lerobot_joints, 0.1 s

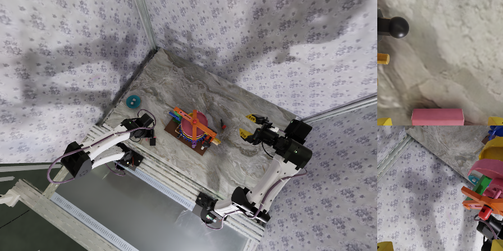R joints -3 117 137 -88 -56 71, 422 -185 328, 25 82 -52, -79 -14 -59, 58. L joints -15 70 34 -52 0 -46, 166 267 24, 4 0 -100, 55 -84 2, 55. Camera 168 -44 942, 20 11 -97, 50 -87 0
{"right_j1.pos": -3.4, "right_j2.pos": 117.4, "right_j3.pos": 136.7, "right_j4.pos": -87.8, "right_j5.pos": -56.3, "right_j6.pos": 70.6, "right_grip.pos": 62, "left_j1.pos": -14.7, "left_j2.pos": 69.7, "left_j3.pos": 33.7, "left_j4.pos": -51.8, "left_j5.pos": -0.5, "left_j6.pos": -45.5, "left_grip.pos": 59}

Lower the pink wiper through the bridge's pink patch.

{"right_j1.pos": -3.4, "right_j2.pos": 117.4, "right_j3.pos": 136.7, "right_j4.pos": -87.8, "right_j5.pos": -56.3, "right_j6.pos": 70.6, "right_grip.pos": 62, "left_j1.pos": -14.8, "left_j2.pos": 70.7, "left_j3.pos": 31.7, "left_j4.pos": -49.0, "left_j5.pos": -0.5, "left_j6.pos": -44.8, "left_grip.pos": 60}
